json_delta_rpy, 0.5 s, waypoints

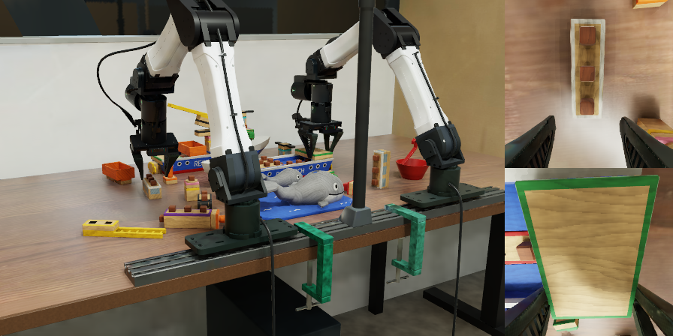R 395 -196 63, -1 0 -100, 4 -100 0, 63. L 397 284 65, 26 -4 -97, -14 -99 0, 55. Camera -784 651 379, 86 -46 -24, -47 -88 0

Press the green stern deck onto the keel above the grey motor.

{"right": {"position": {"x": 1.8, "y": 2.8, "z": 2.0}, "rotation": {"roll": 0.0, "pitch": -1.1, "yaw": -0.2}, "grip": 0.53}, "left": {"position": {"x": 0.0, "y": -0.1, "z": 0.2}, "rotation": {"roll": 0.0, "pitch": 0.0, "yaw": -0.1}, "grip": 0.58}}
